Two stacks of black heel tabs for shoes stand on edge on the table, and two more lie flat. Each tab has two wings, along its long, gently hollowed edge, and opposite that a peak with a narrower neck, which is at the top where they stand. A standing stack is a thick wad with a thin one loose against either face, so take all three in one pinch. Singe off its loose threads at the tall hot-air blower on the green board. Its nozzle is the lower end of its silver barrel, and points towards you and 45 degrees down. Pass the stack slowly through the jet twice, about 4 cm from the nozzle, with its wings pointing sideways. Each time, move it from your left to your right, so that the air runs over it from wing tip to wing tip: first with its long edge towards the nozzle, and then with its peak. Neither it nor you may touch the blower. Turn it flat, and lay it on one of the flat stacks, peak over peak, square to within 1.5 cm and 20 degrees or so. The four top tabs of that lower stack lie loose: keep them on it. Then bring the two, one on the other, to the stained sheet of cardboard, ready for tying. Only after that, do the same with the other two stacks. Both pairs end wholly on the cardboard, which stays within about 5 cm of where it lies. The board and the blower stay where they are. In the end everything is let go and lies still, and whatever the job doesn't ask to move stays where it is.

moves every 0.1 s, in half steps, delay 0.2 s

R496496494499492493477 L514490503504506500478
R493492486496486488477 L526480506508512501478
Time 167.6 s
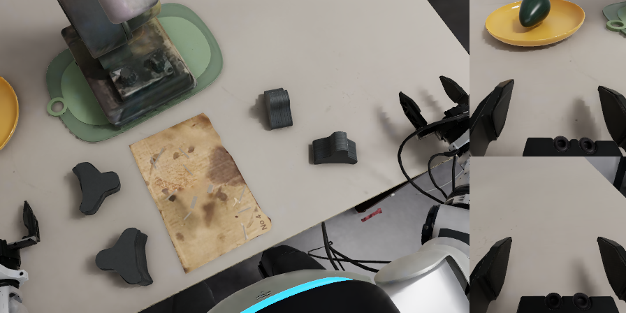C571 R586661341456511589590503544077e575633268 L400664284473521594596513525078e455642217

R481482468493462469487 L562450517523530501488
R468470457490444455500 L593428527532544500500
R454468444485432446500 L616408533538556498500
R443472440484428446500 L624398534538560496500
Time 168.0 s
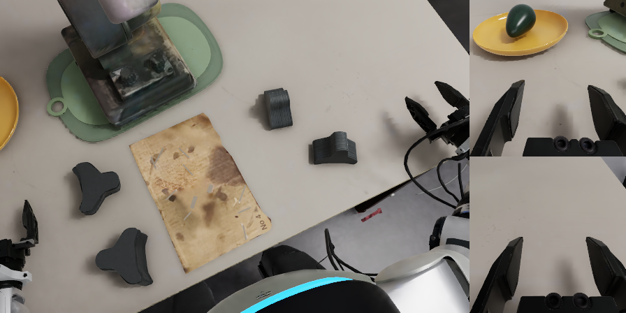C571 R584658337444522580580492559060e578631264 L409658287487512598599512512062e456643215

R431472441480428449500 L630394532535562489500
R429474442478430450500 L629396529528562484500
R422478442472436447500 L627396529521562481500
R418484442466440447500 L624394530517562479500
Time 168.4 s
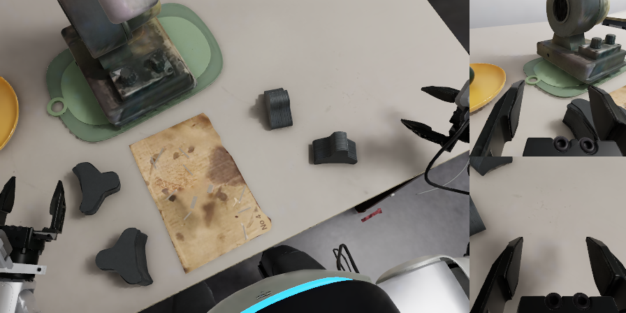C571 R571652326428556541537480591060e586621261 L433638295527488596596508474062e456643215

R418486451464450446500e516416530 L615400526510558476500
R424492458463462448500e502416548 L602412520504552476500
R442500467467478465500 L573440513498538480500
R462504478477490477500 L546462508497524486500
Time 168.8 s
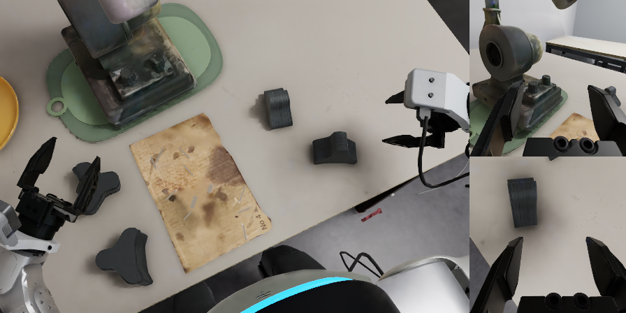C571 R558650319442581509503491600060e588612263 L451622300552478582584501446062e454641219

R488504488487500490500 L520484504497512492500
R498502495495502496500 L508492501500506496500
R503496503 L502496501
R501492507 L499496502
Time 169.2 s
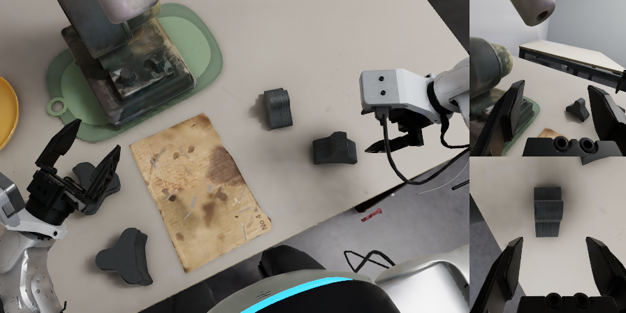C571 R552652315450587496497502600060e587606268 L457618301559476577578495438062e452640222

R502490510 L499496502
R502490510 L499496502
R502492510
R501494507
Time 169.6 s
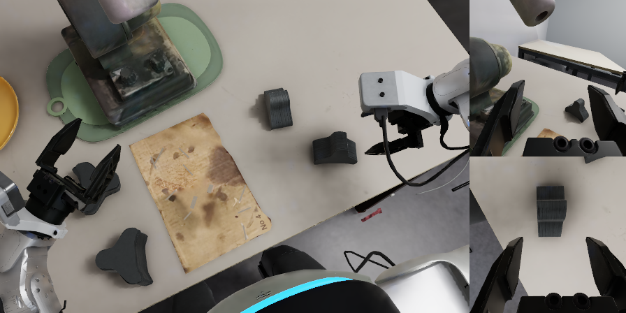C571 R552652315450587497497502600060e587606268 L457618302559475577578495438062e452640222

R501496503
hold
hold
hold
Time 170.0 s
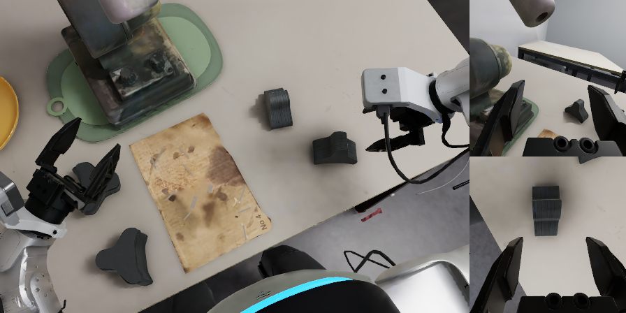C571 R553651316450586499498501600060e587606268 L457618302559475576578495438062e452640222

hold
R493512497
R484522496
R474538494
R469548491
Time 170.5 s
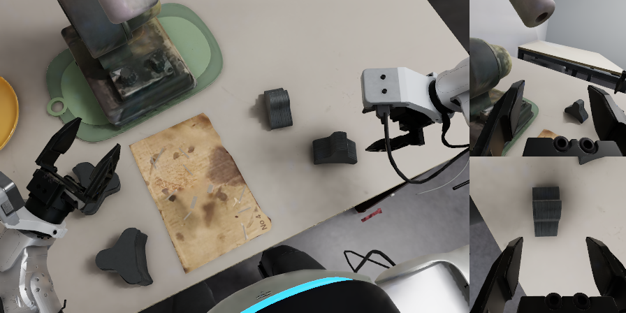C571 R551652315449586498498501600060e587608268 L457617302559475576578495438062e452640222

R467554491
R467556491
R476546496
R482536497
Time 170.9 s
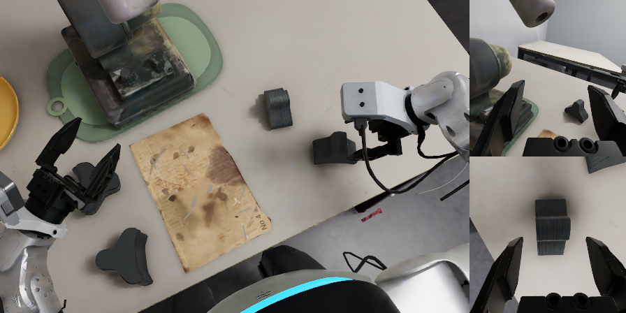C571 R546660314449586498498502600060e586612269 L457617302559475576578495438062e452640222

R492522499499500497460
R496512500501500498460
R497504501501500498460
R499504502501500498467
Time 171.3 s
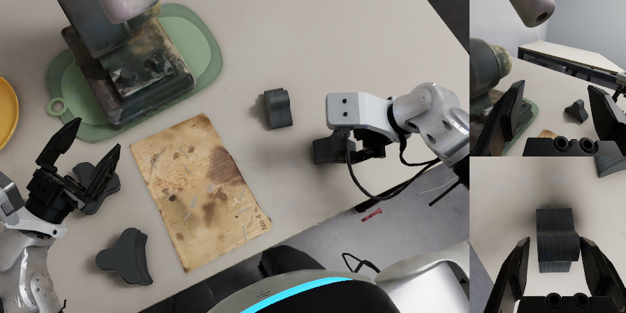C571 R543664314449586497498502600033e585615270 L457617302559475576578495438062e452640222

R498504499501500498469
R498504499500500500470
R498504499500500500470
R494488500504498502490
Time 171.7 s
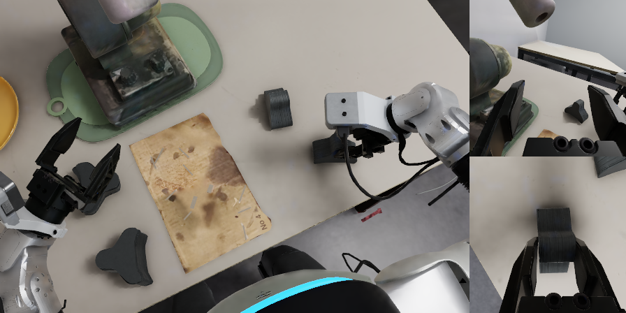C571 R543664314450586498498502600030e585615270 L457617302559475576578495438062e452640222

R486472498507498505490
R440454493529490519490
R400444491552482532490
R364450489572474541490
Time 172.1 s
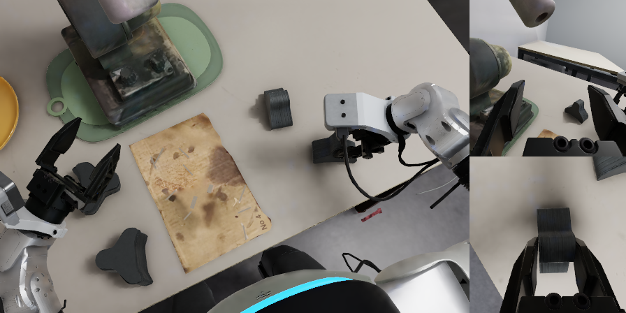C571 R541661314448585502497496600030e585616268 L457617302559475576578495438062e452640222

R350456492586470544490
R350464490592470538490
R356470486595472533490
R360468488596476529490
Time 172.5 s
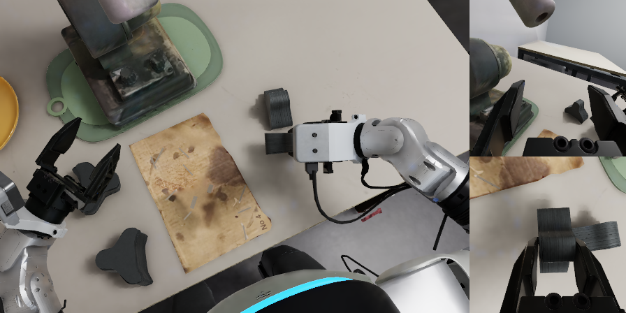C571 R516653313427562528491450586030e583624265 L457617302559475576578495438062e452640222

R362468482597476527490
R371464483597480523490
R379460483598484519490
R389444486597490521490
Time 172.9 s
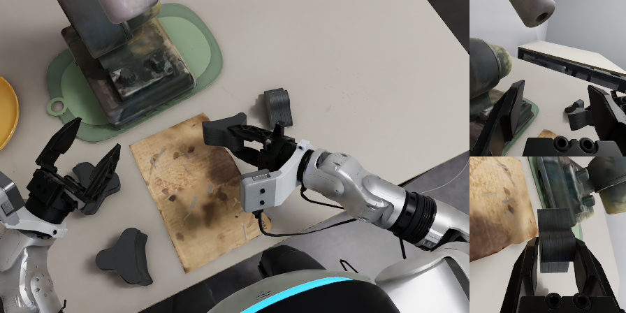C571 R492644312415526546496410543029e572635267 L457617302559475576578495438062e452640222

R398436490599494523490
R413414496596496529490
R424398501595498533490
R446390506581500535490
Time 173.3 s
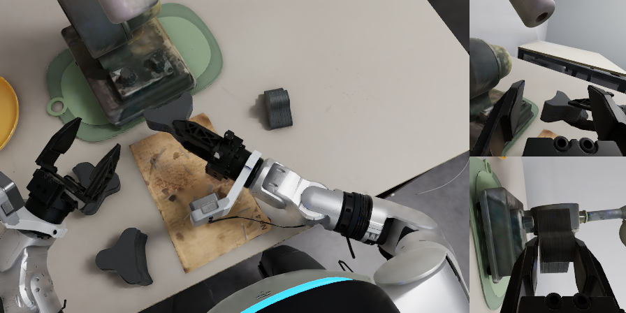C571 R474631310413484546511402485029e557640272 L457617302559475576578495438062e452640222

R465388507567500536490
R484416507543500526490
R495440507528500520490
R496466498512498512490
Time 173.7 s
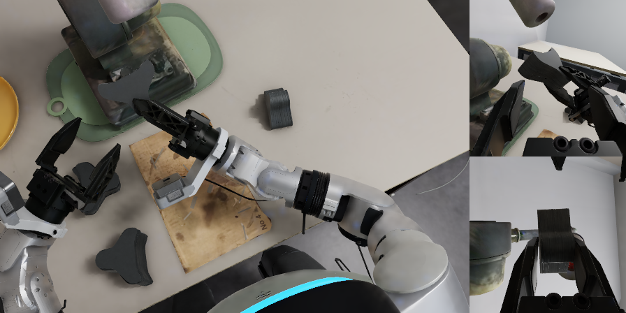C571 R467613311419450532528420446029e546638279 L457617302559475576578495438062e452640222

R495480496506498507490
R495486491502496505490
R495486491503496503490
R494486489503496503490
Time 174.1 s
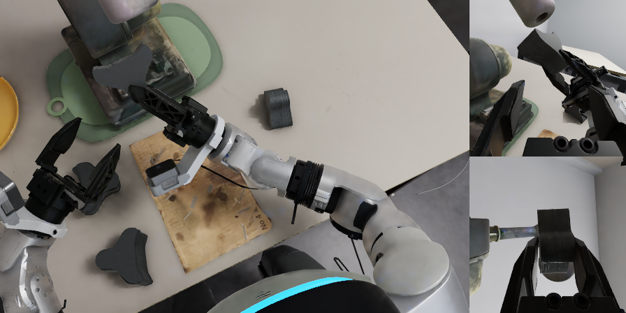C571 R467611312422446530530424442029e543637280 L457617302559475576578495438062e452640222

R494486489503496503490
R497490492
R496492494
R498496495
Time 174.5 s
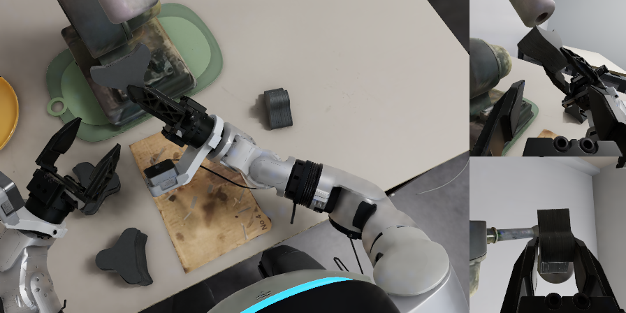C571 R467609311422445529532425442029e543637280 L457617302559475576578495438062e452640222

hold
hold
hold
hold
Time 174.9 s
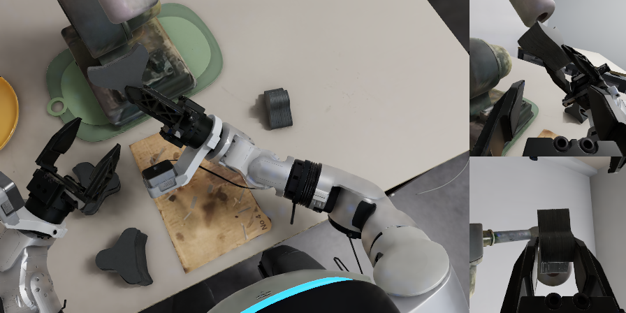C571 R467609311422444528532425442029e543637281 L457617302559475576578495438062e452640222

R505502504
R510502508
R517500511
R526500515
R530500517
R530500517
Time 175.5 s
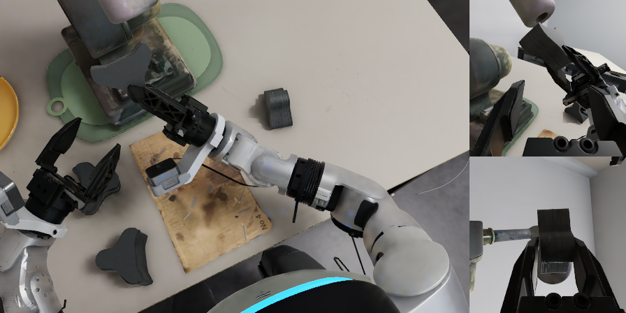C571 R469609312421445528532426441029e545636281 L457617302559475576578495438062e452640222

R529498519
R529498519
R529498519
R529498519
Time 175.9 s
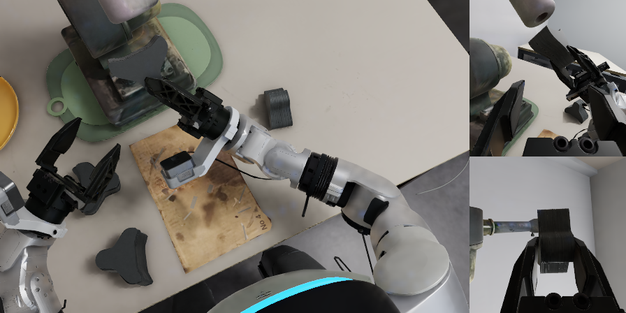C571 R474609315421445528532426441029e548636282 L457617302559475576578495438062e452640222

R531498519
R533500520
R532500522
R532500522
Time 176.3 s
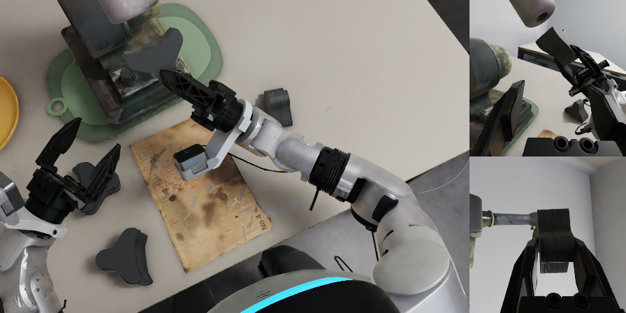C571 R478609317421445527532426441029e552635282 L457617302559475576578495438062e452640222

R531500524
R532500522
R532500522
R534500523
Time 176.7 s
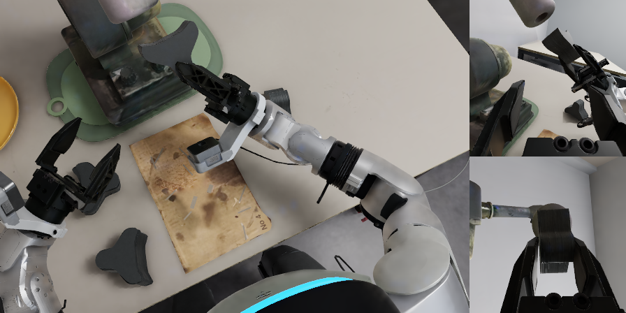C571 R483609320421445527532426442029e555633283 L457617302559475576578495438062e452640222

R534500523
R534500523
R534498523 L510494502499504497500
R533498520498502504490 L520490504496510494500
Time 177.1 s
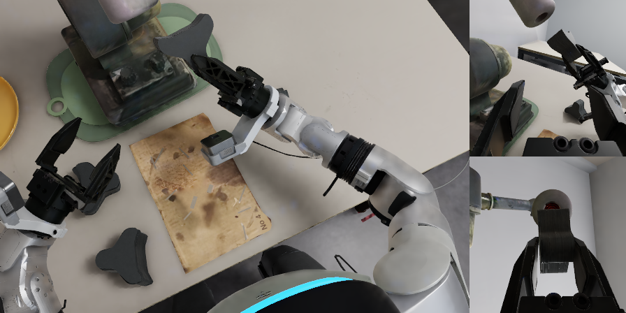C571 R487609323421445527532426442029e557632283 L457617302559475576578495438062e452640223

R539486484518502514490 L561472510489534485500
R546474452536504523490 L597458516482554475500
R544464425554510531490 L613454519477562473500
R537460416562516532490 L610462517471560475500
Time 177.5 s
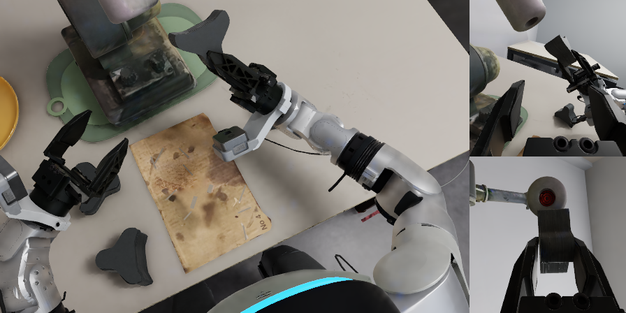C571 R493608320425438523537432436029e559632282 L466612304569472567566488426062e451638228

R526472437553518524490 L583478513473546482500
R519484465537518515490 L557488508479532489500
R512494488518512508490 L526500504487516495500
R507500499507506503490 L512502503494508498500
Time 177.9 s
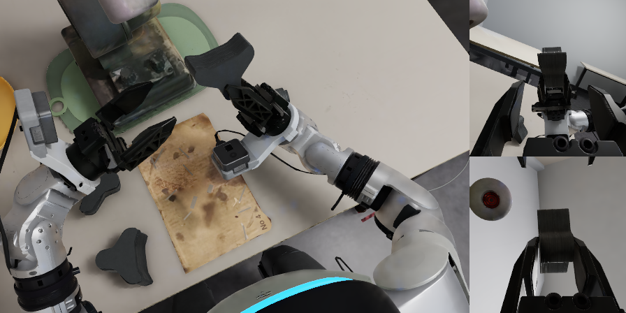C571 R498604308437422507539461417029e559636278 L482606307583471548540471413062e449634239

R505504504 L504502500
R505504504
R503502503
hold
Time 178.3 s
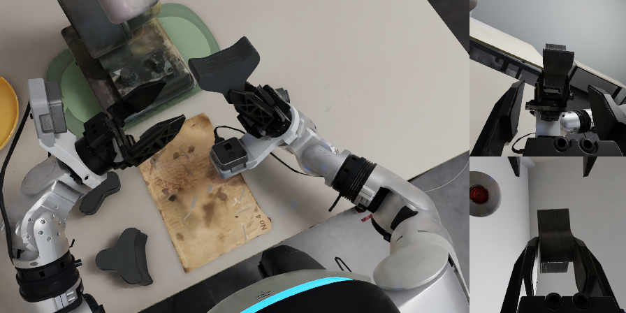C571 R499604307439421505538465415029e559636278 L483606307584471547538468413062e450634241

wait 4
L513496510
L525492517
L543488526499502497500
L549488533
L545492532
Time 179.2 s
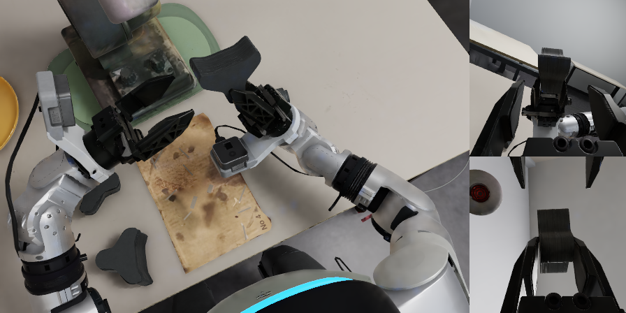C571 R499604307439421506537465414029e559636278 L488604309584470545536469412062e452633244

L534498527
L517502518497498503460
L504502510499498502460
L500506506499498502460
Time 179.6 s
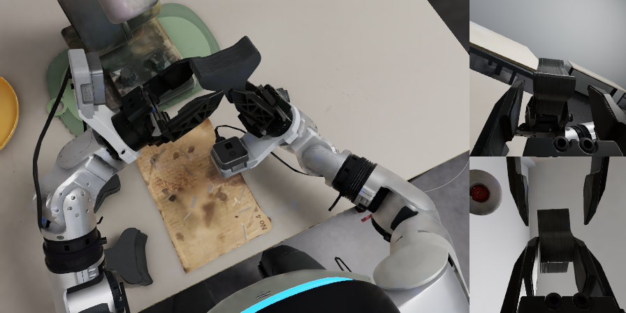C571 R499604307439421506537465414029e559636278 L495602313585470544535468412048e455633249

L501504503499500502468
L501504503499500502469
L501504503499500502469
R498500499498500499518
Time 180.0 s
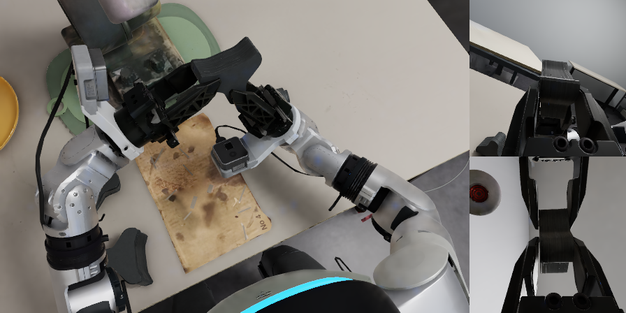C571 R499604307439421505538465414028e559636278 L495602314584470545535468412032e455633250

R500500500500500500518
R498498499500500500515
L498496499
L498496499
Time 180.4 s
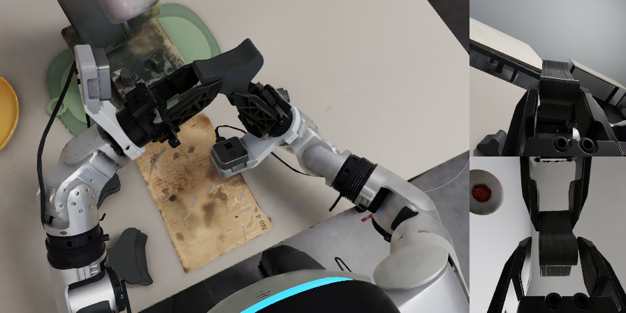C571 R499604307438422506537464414044e559636278 L495603314585472545535467412032e455633250

L498496499
L498496499
R507508499500500500525 L496494498507494503490
R516516498500500500525 L495494496513492510490
R522524500498502499514 L491492490532480526490
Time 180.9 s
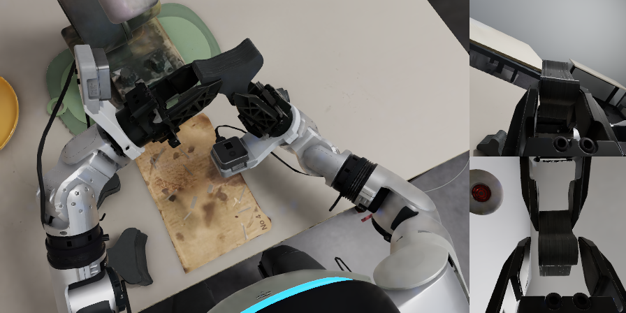C571 R499604307439421506537465414055e559636278 L495603314585471545536468412032e455633249

R523524503 L486496486549470540490
R524518505498504499500 L488496482561464551490
R521512507498506499500 L491496481567462558490
R519510506496506500500 L491494481569462563490
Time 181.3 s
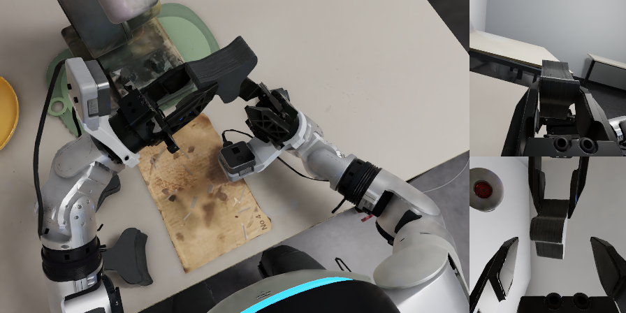C571 R502607307438422506536465414069e561637276 L492600312583476551552499415032e453633246

R519506506496506500500 L489496480568462565490
R517502505 L488498482566464566490
R517500505497504501500 L485498483565464568490
R517500507497506501500 L485500485564466570490
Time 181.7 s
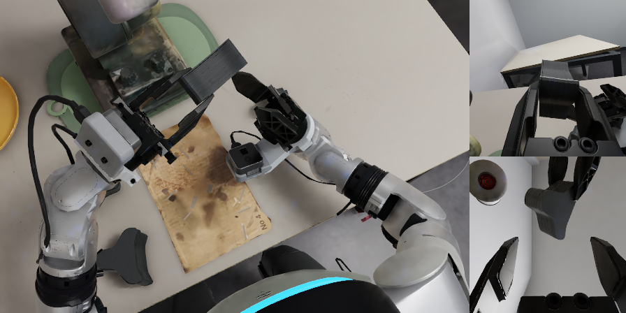C571 R505609307438422509534463413069e562637275 L490597308578485561559552437032e449633240

R517500507496506500500 L483502484562468571490
R517498507496506500500 L482504486561470573490
R517498507496506500500 L479506487557470576490
R517498507496508500500 L476508490557472578490
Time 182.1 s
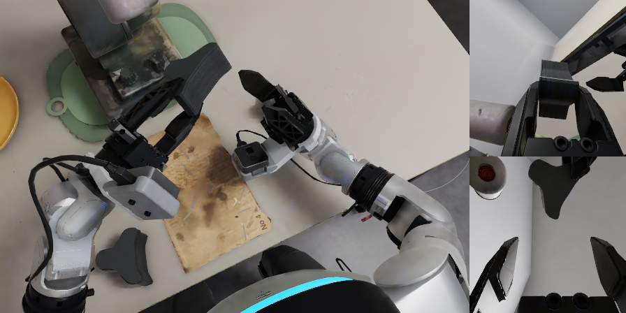C571 R507608308438422511532462413069e564637274 L488595304571492570536590474032e445631235

R518498509496508500500 L472508490556472579490
R520496510494508500500 L467510495553476580490
R520496510494508500500 L462514497551478582490
R521496511494508500500 L454522507547488584490
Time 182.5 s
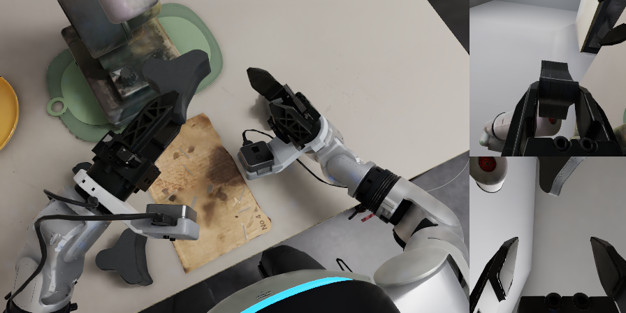C571 R510608309439422515528461413069e567636273 L485596300561499579484598514032e441627230

R525494513494508500500 L445532512542494587490
R529498514492508499500 L439546527528510574490
R531500513492508499500 L434552533516522561490
R528504511494506500500 L438562541496530535490
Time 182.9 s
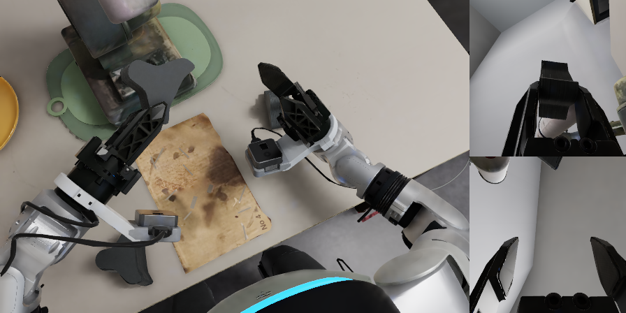C571 R513607310439423519525458413069e569635272 L481599301560506580445575536032e439621230

R524506510494506500500 L442568541482532517490
R518506508 L454558533478526502490
R515506506 L462550523477518497490
R511504505 L472538515482512497490
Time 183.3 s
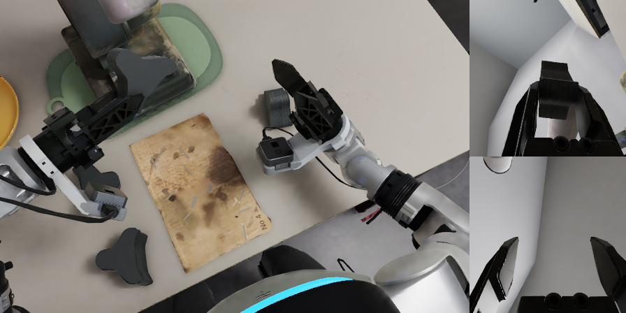C571 R517607312439424524522455413069e571634270 L473606308574516566443567547032e438614239

R508506506 L480528511488508497490
R507506505 L487518505492502499490
R505506504 L490510502
R506504502 L494502500
